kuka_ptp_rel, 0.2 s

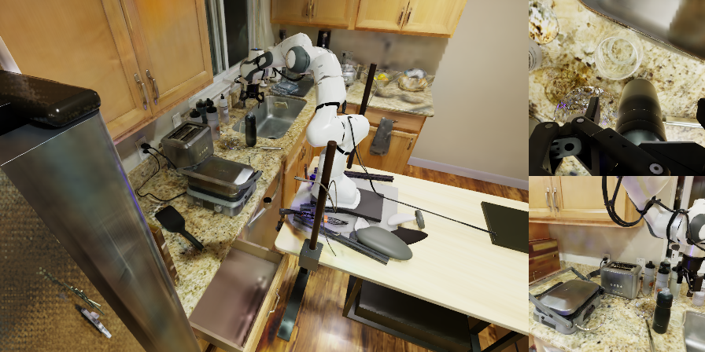R joints -53 40 18 -84 -7 127 -148, 586 -451 227, 11 2 -99, -92 -38 -11, 85. Camera -88 961 964, 29 -71 -64, -92 -38 0

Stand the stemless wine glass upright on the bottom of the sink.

PTP_REL {A1 1.12, A2 3.65, A3 -0.37, A4 0.72, A5 -0.96, A6 2.95, A7 0.93}
